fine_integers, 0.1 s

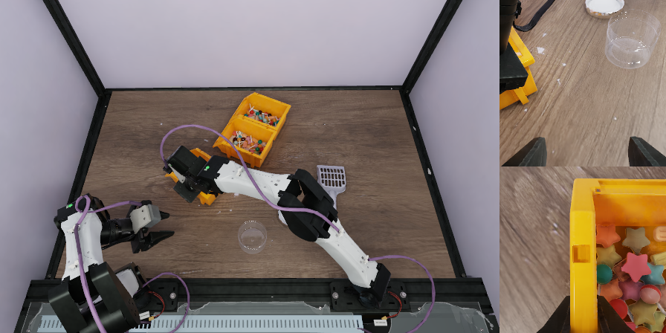R 308 203 53, 32 43 -84, 82 -58 2, 9. L 151 224 133, 31 -81 -50, -94 -35 0, 46. Camera -169 5 945, 52 0 -85, 0 -100 -1
30824,20318,5292,-24845,-12898,-7417,922,15110,22378,13344,19091,-13209,11008,4607

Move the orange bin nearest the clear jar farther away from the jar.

31086,20586,5052,-24695,-12769,-7547,0,15123,22371,13416,19084,-13147,11083,4524
